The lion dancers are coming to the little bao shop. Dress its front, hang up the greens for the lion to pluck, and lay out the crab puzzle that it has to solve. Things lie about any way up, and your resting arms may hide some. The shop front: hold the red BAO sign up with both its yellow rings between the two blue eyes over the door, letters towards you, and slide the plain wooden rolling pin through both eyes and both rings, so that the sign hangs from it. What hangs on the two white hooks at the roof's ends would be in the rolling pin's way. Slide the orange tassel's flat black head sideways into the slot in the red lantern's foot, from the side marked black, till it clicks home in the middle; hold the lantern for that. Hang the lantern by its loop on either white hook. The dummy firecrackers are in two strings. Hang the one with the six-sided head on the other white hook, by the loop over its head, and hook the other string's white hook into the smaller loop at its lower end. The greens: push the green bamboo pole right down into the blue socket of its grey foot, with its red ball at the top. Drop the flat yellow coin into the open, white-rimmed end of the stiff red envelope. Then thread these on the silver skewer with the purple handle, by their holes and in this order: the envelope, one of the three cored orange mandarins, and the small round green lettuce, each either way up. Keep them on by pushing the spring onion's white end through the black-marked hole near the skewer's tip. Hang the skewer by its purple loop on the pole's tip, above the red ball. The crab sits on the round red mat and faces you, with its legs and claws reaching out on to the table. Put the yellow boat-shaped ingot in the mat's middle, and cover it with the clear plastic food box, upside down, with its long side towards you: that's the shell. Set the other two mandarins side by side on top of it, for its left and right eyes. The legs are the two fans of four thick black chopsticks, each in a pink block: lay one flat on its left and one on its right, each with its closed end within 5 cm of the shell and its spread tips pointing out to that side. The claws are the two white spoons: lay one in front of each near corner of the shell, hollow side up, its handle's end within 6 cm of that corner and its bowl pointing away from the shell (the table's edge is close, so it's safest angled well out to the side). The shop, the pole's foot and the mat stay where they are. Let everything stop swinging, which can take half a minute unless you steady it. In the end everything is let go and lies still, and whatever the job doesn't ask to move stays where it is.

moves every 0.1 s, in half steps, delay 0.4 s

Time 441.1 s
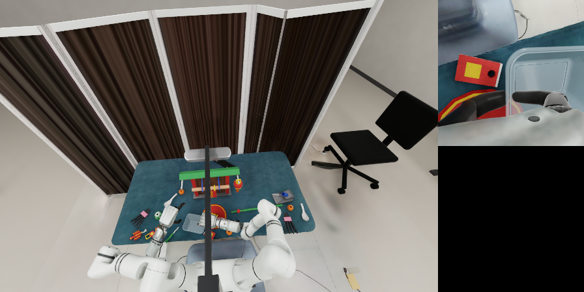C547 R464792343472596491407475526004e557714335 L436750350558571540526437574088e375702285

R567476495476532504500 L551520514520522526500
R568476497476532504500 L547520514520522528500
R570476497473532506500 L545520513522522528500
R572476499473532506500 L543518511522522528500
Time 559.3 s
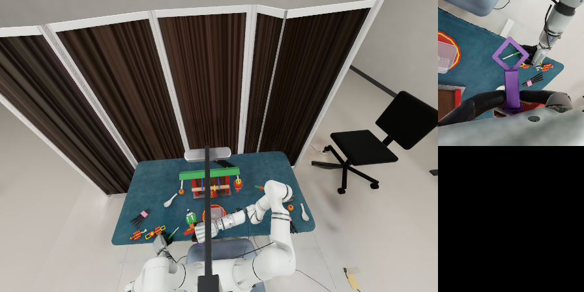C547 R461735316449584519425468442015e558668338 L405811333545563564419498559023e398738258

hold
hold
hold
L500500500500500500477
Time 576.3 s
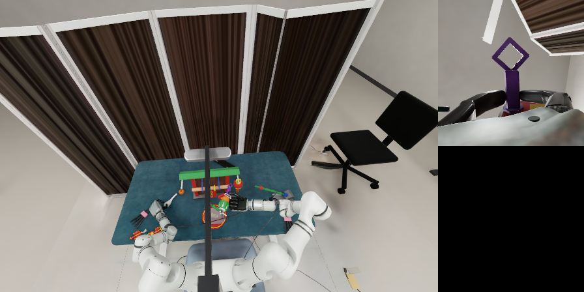C547 R503721365439431540432571518015e593672320 L386801387540560569416494554022e397728301

R558542522525516482490
R558544522523514482490
R543534517515510487490
R543534519513510487490
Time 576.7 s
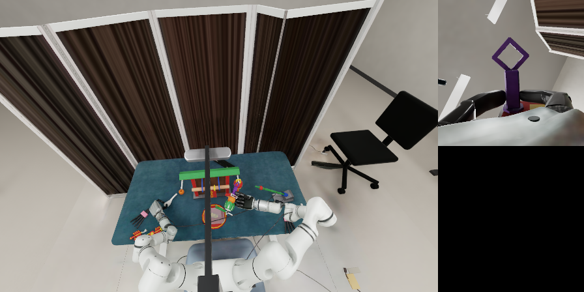C547 R513726368435429527441570541015e598677315 L386801387540560569416494554022e397728301

R547540520515510483490
R553546522513514481490
R529526512507508490490
R521520510502506494490
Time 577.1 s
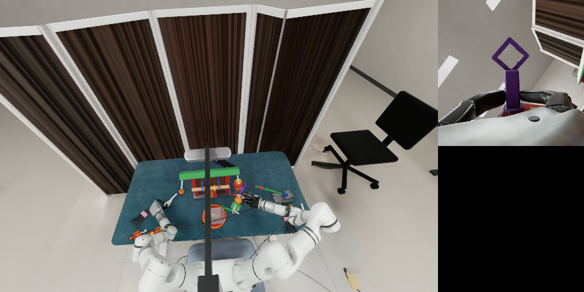C547 R523734372429433522453568556015e601681311 L386801387540560569416494554022e397728301

R523522510503506492490
R527526512503508490490
R521520512503506492490
R515516509502504494490
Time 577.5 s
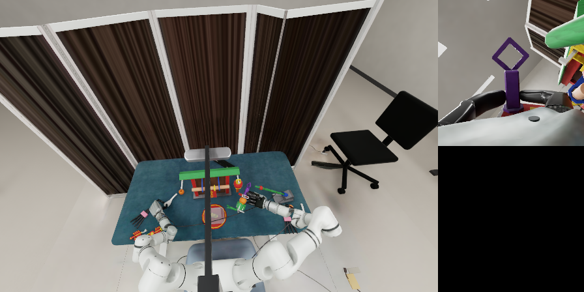C547 R531741375424439522464568564015e603684308 L386801387540560569416494554022e397728301

R514514507502504494490
R512510505
R510508505500504496490
R510510505
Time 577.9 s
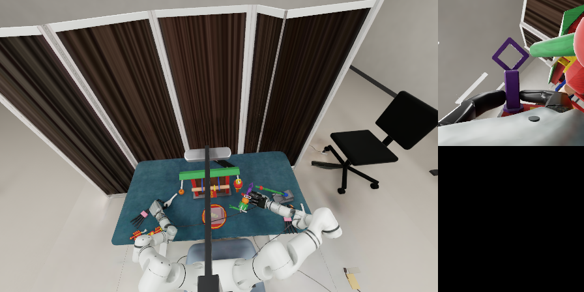C547 R535745377421443523470568567015e603686308 L386801387540560569416494554022e397728301

R510510505500502498490
R510510503502502496490
R504506500
hold
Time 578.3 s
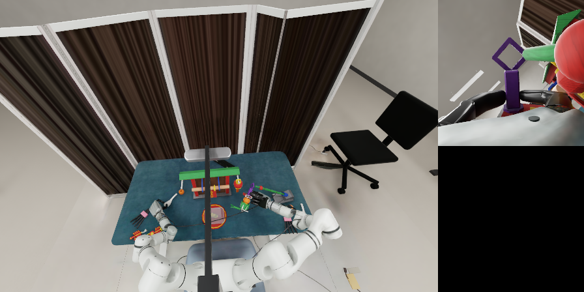C547 R537747378420445524474568568015e604686307 L386801387540560569416494554022e397728301

hold
hold
hold
R508508503498502502490
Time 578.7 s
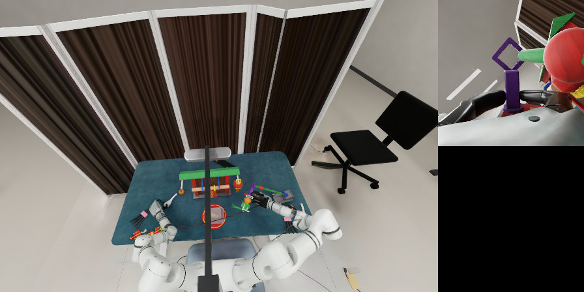C547 R539748379419446525476568569015e604687307 L386801387540560569416494554022e397728301

R518514507496504504490
R522520506
R522520504
R520520503
R520520505
R516518507504504496490
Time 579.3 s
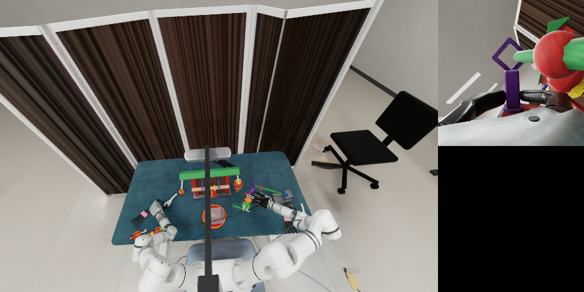C547 R541750379421445527476569569015e604689307 L386801387540560569416494554022e397728301

R514516507511508493490
R509512509513514493490
R505512508515514491490
R503510508515514493490
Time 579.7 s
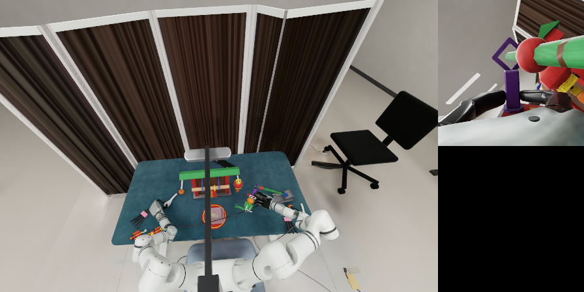C547 R545754380421446527477568569015e603692307 L386801387540560569416494554022e397728301

R507510509513516493490
R505510508513516493490
R505508508515514493490
R505508508515514493490
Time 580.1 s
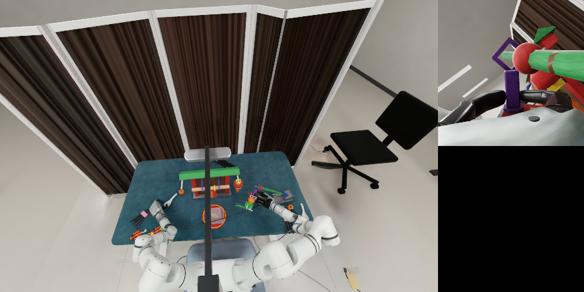C547 R546756382419449528487562578015e605697302 L386801387540560569416494554022e397728301

R505508508513516493490
R502504506506510498490
R502504506508508499490
R504508506513510491490
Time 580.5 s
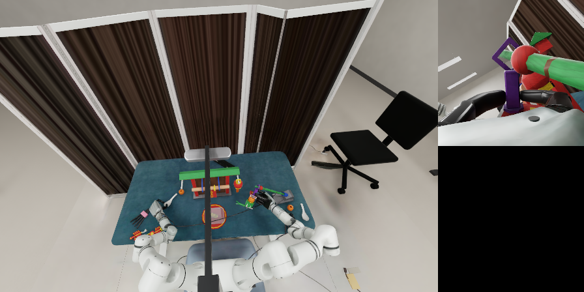C547 R548759384417452530501552586015e606705295 L386801387540560569416494554022e397728301

R506506504508510497490
R504504504506508498490
R502506506510508495490
R504504504506508498490
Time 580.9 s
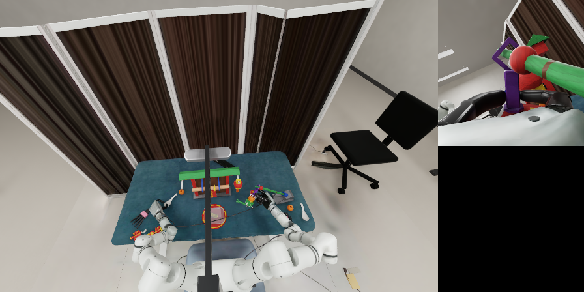C547 R548760385417454532508546588015e605712290 L386801387540560569416494554022e397728301

hold
hold
hold
hold
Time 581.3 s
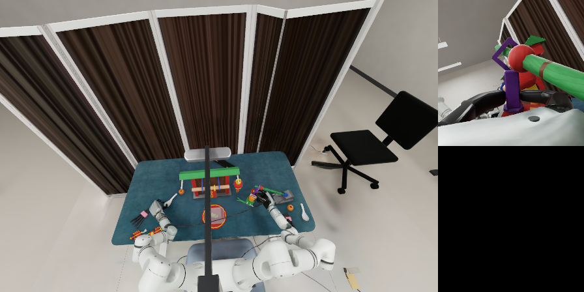C547 R549761386418455534515540590015e602718286 L386801387540560569416494554022e397728301

L504512504502500500537
L507524509502500500537
L513528511500502500521
L511524511498502500505
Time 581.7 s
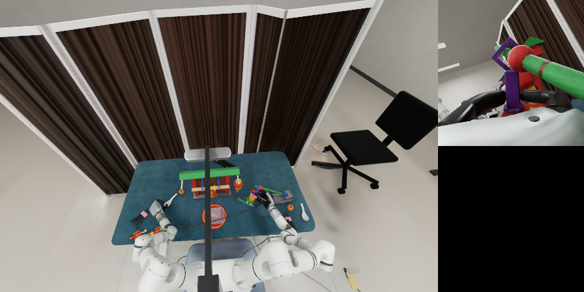C547 R549761386418454535516540590015e602719285 L386801387540560569416494554022e398728301

L507518509
L506510504
L506510504
L504510504
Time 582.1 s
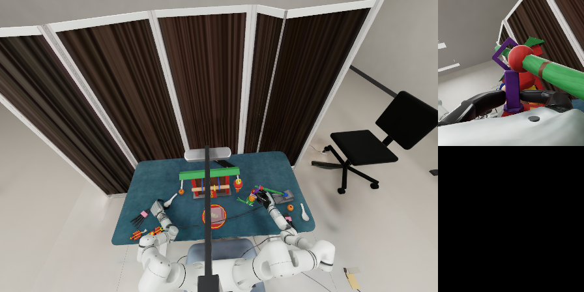C547 R549761386418454535516540590015e602719285 L387806388540560569416493554055e402731302

L508512507
L506512506
L506512506
L506508504
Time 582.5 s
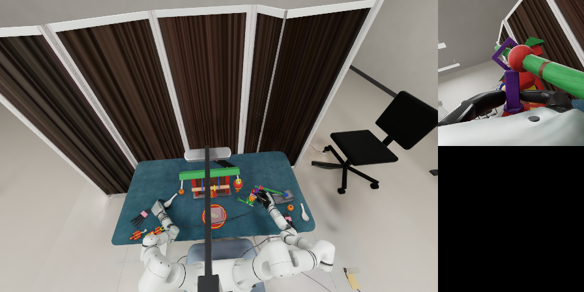C547 R549761386418454535516540590015e602719285 L388808389540560569416493554055e406733302

L504502502
hold
hold
hold
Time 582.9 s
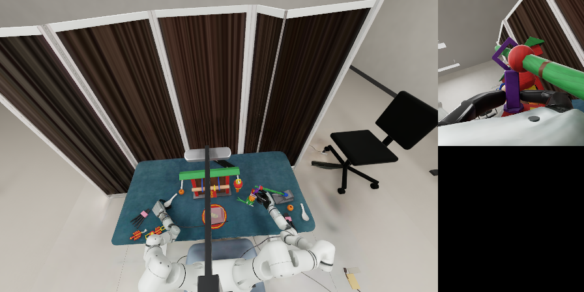C547 R549761386418454535516540590015e602719285 L388810390540561569416493554055e408734303

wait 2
L500500500502500498460
L500500500502500498460
L498502498500500502463
L500502498498500500464
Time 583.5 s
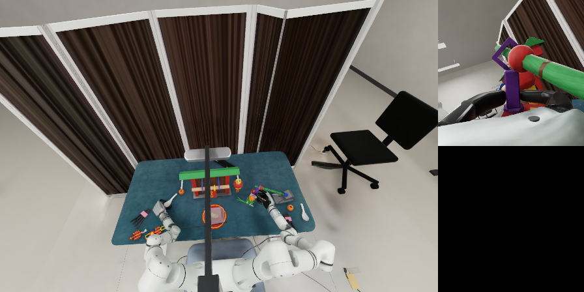C547 R549761386418454535516540590015e602719285 L389810390540560569416493554055e409735303

L502502498500500500464
L500490498
L498476496
L492450495
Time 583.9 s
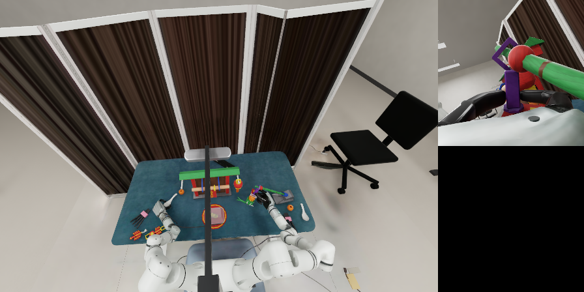C547 R549761386418454535516540590015e602719285 L388810390540560569416493554041e408734303

L484434493
L486454497
L486482499
hold
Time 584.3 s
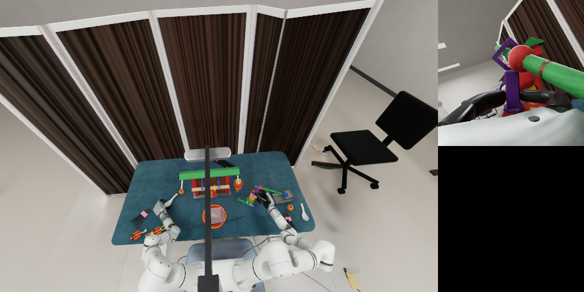C547 R549761386418454535516540590015e602719285 L390806389541560568417494555041e404732302

hold
hold
hold
hold
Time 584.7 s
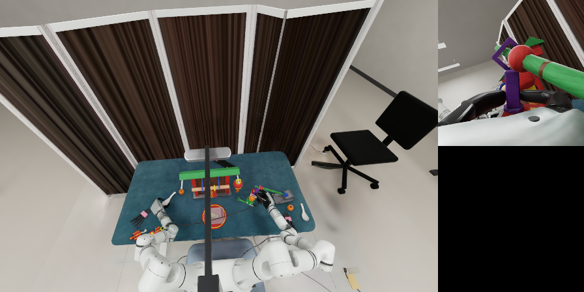C547 R549761386418454535516540590015e602719285 L388800389540560569416493555041e399728302

R500500500500500500535 L527500488500504498490
R500500500500500500535 L554504476500508496490
R500500500500500500523 L568508471498512496490
R500502500500500500506 L544506479498508498490
L542506473500508496490
L551508462500510496490
L564512455500514496490
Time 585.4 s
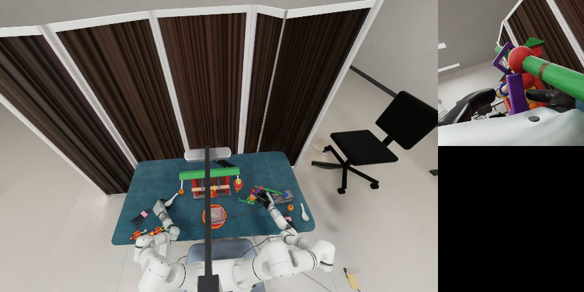C547 R549761386418454535516540590039e602719285 L396801385545559567419495558041e398729300

L540506471500508498490
R522504480 L533506464500508498490
R543506459 L538508451500512498490
R560508448 L547514439500514496490
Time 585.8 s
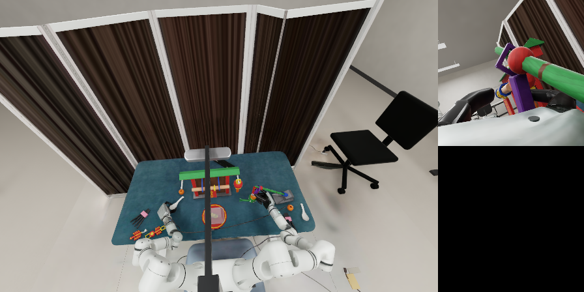C547 R549761386418454535516540590040e602718285 L405802380550558565422497563041e398730297

R545506465 L531508460500510498490
R539506465494498498500 L527506456500510498490
R535500459490496499500 L528504444502512498490
R544500451488496497500 L531510432500514498490
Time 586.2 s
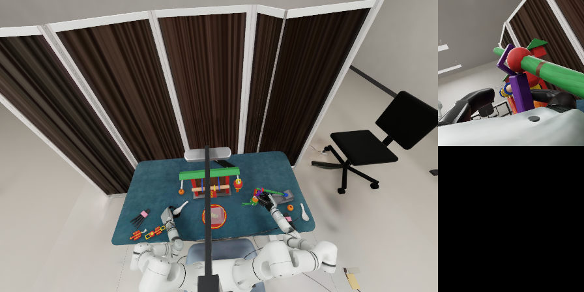C547 R555761380419453534515540590040e604715283 L414804370557556560428499569041e397732292

R529498466492496499500 L521506455500510500490
R522504478488496499500 L525504456500510500490
R521508482480494499500 L534500446502512500490
R526510480476492498500 L543504435500512498490
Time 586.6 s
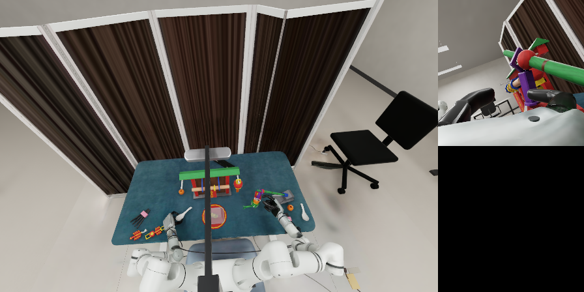C547 R561762373418455536514545588040e607709281 L419805361562555557432500574041e395733288

R517506487486494497500 L529502458500508498490
R517508487484494495500 L533500460500508498490
R521510486476494496500 L544496453502510500490
R525512484477492492500 L552498446500512500490
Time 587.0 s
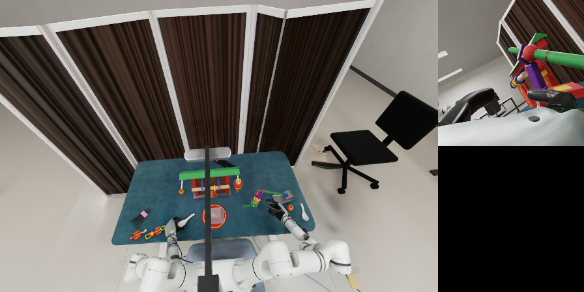C547 R566764368418458538510555583040e609701282 L424806351566555552438500579041e395735283

R530514480473492490500 L548500449500512500490
R538518477465494485500 L548502451502512500490
R542520479463494481500 L532518468502508500490
R540518481465494479500 L517534485
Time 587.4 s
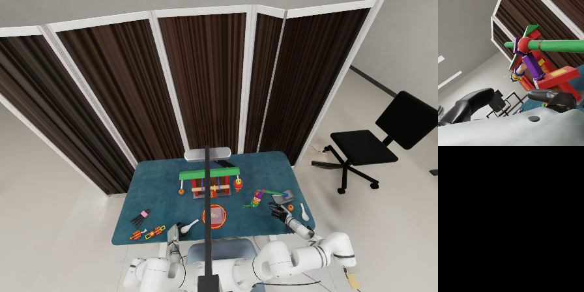C547 R570766365415465540508566574040e610692286 L431806342569554548443500582041e396737279

R539518483468496476500 L506524494
R541518483468498474500 L508508497
R539518485470498472500 L504502498
R539520487472498470500 L504502498
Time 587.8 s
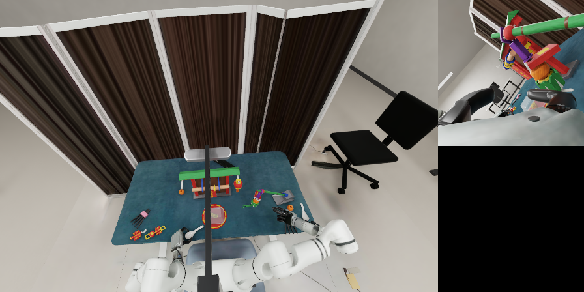C547 R577771360411486544513583554040e607678296 L438809334571554544448499585041e399740275

R539520489474502468500
R537518489476502466500
R535518491479504464500
R535520491481504464500
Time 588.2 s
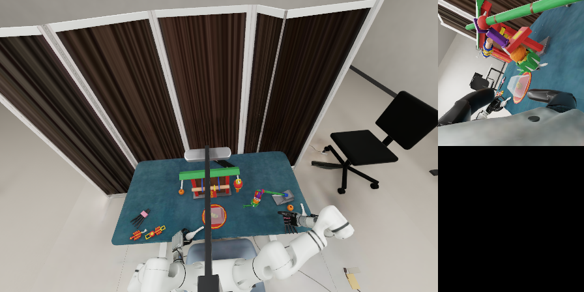C547 R585775357411509545527589536040e602668304 L439810334572554544448499586041e401741274

R533522488483504463500
R529524486485504463500
R525526486487504463500
R527526486489504461500
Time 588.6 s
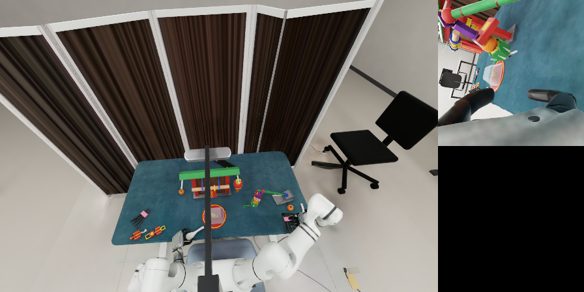C547 R592779355418537544549585520041e593661314 L439810334572554544448499586041e401741274

R525526484491504461500
R523528482493504461500
R522530480495504460500 Le497498488
R522530480497504460500 Le497498488
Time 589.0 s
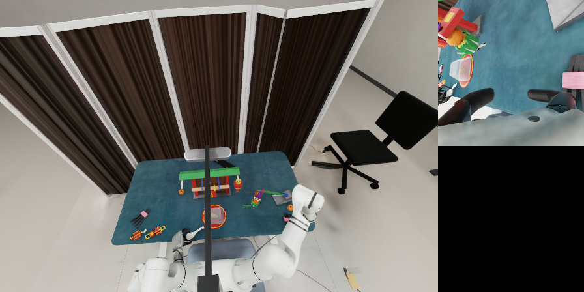C547 R600784353436564543573568508041e578662326 L439810334572554544448499586041e401741274

R520532479499504460500
R520532477501502460500
R514532479503500464500
R509528483502500470500e435586511
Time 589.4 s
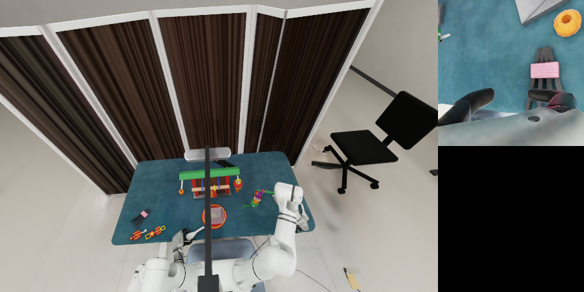C547 R605790350459580544589545503041e565671336 L439810333572554544448499586041e401741273

R507524486502500474500e444574504
R505514492501498486500
R502512494503498490500
R504510494503500488500
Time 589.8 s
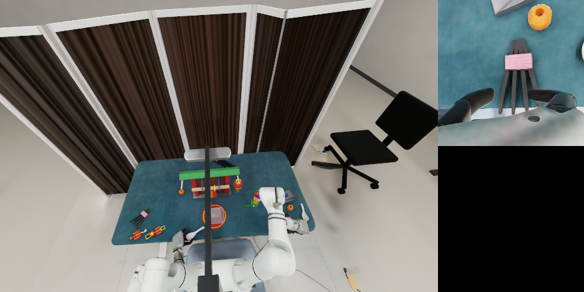C547 R610795346481586547598521501041e554685341 L439810333572554544449499586041e401741273

R503514490501500488500
R505514492503500488500
R505514492503500488500
R503514492501500488500 Le495498486
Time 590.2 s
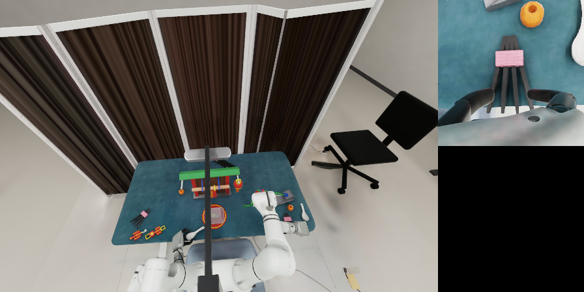C547 R611797345489587548599511502041e548694341 L439810333572554544449499586041e401741273

R500510494501500492500 Le495498486
R500506496
hold
hold
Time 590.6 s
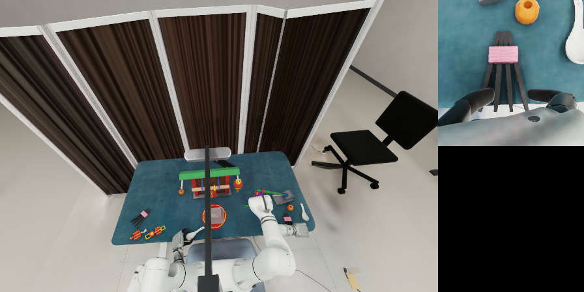C547 R612799344497587549600502503041e545701340 L439810334572554544449499586041e401741273

hold
hold
hold
hold
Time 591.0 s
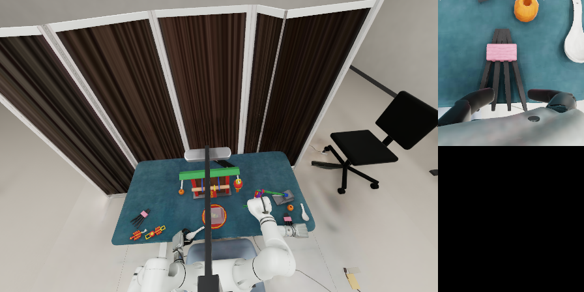C547 R612800343499587550600500503041e544704339 L439810334572554544449499586041e401741272

R498500502488492499527 L498500500498500500540
R498500504476484496527 L498500500498500500540
R499496510474480494515 L498500500500498500540
R499496510474480494505 L500492504504498500527
R499496510476482496500 L485468511504500498518
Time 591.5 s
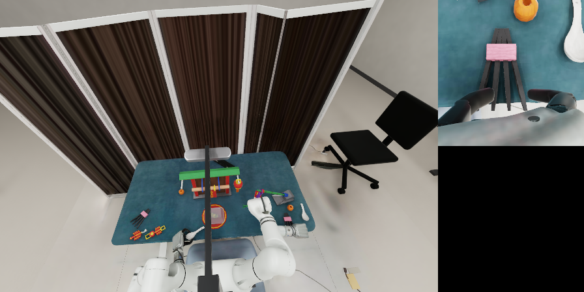C547 R612800343498588548600500504046e543704339 L439810334572554544449499586041e400741271

R499496510480484497500 L469446518502502496509
R499496510484486497500 L465448517502502496500
R497498508486488497500 L473472538502504498500
R497498508484486495500 L477488560502506498500
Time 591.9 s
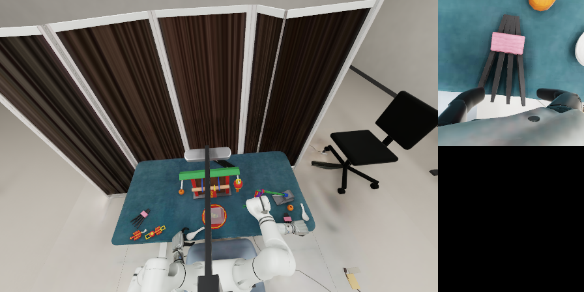C547 R612800344496596529598498518064e542702339 L439810333572554543448500586087e399740272

R499498508482486495500 L479490573502506500500
R500498506482486495500 L475488570500506504500
R500498506482486497500 L475484568498506506500
R498498506482486497500 L475482568495506508500
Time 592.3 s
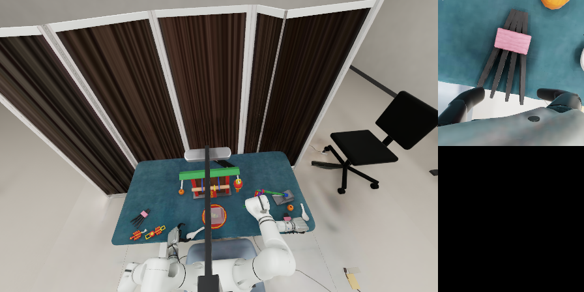C547 R611800345497599516596499528064e540701340 L433802339574552542450500587090e392733275

R497498508490492497500 L477484570495506512500
R500498506 L477484570495506514500
L479482569495506514500
L479486571495504516500
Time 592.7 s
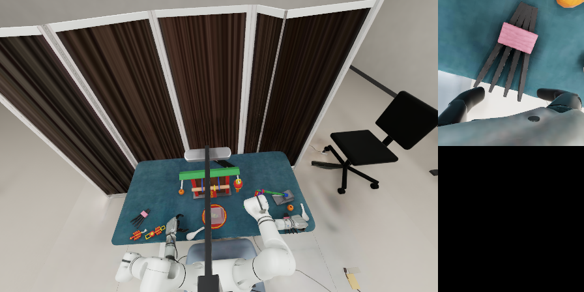C547 R611800345499600502593500538064e539701340 L428800353574554539454500589090e388727285

L479492573493504516500
L479494573493504516500
L479496573493504516500
L481500573493504514500
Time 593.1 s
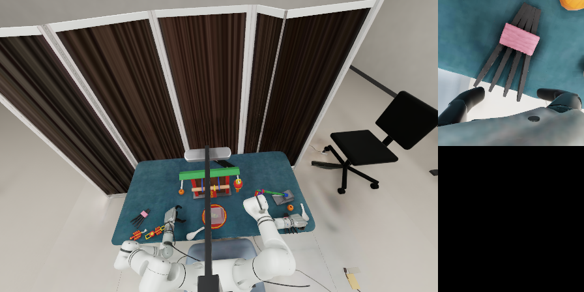C547 R611800346500600500592500540064e538701340 L423797367570563533457499591090e387719294

L481500573495502514500
L483502571495502516500
L487504571493504516500
L491506564493504512500
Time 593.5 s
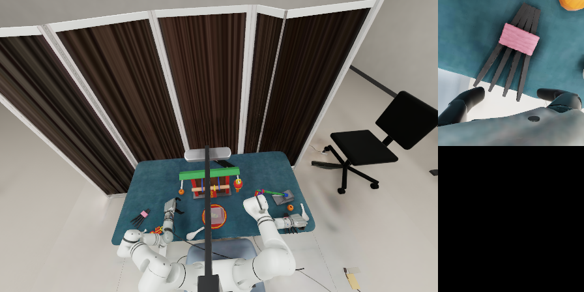C547 R611800346500600500592500540064e538701340 L418797383562573527460500592090e390713305

L497504542498502506500
L498506532498502506500
L496506532495502508500
L495502534495502508500
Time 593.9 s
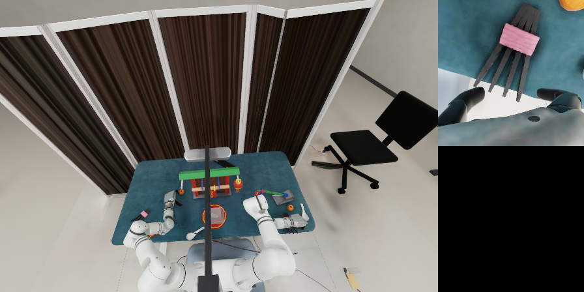C547 R611800346500600500592500540064e538701340 L413798397554581523462499592090e395711313

L500504526496502506500
L501504520
L501504514498500504500
L499504512
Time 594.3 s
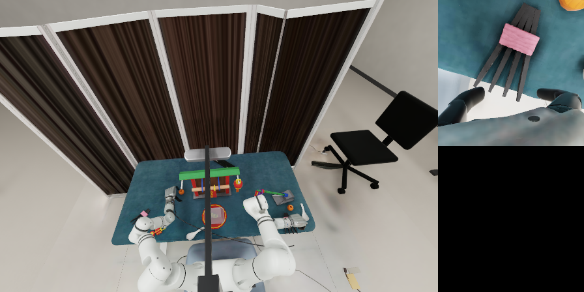C547 R611800346500600500592500540064e538701340 L411798403551584521463499593090e399711316

L501504512
L499504512500502502500
L501502512498502504500
L503502510
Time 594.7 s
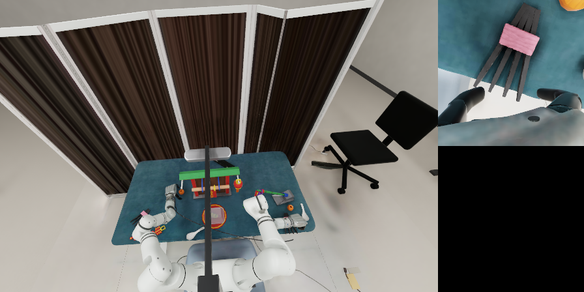C547 R611800346500600500592500540064e538701340 L411799407548586519463500593090e402711318

L504502504
L504502500
hold
hold
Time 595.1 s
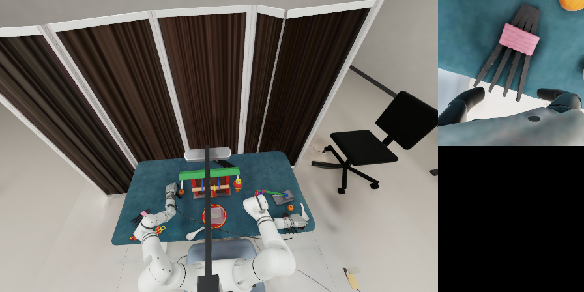C547 R611800346500600500592500540064e538701340 L410799409546587518463500593090e404712319

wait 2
R492506527
R486514555
R484512551
R487512541506502502500
R489514537
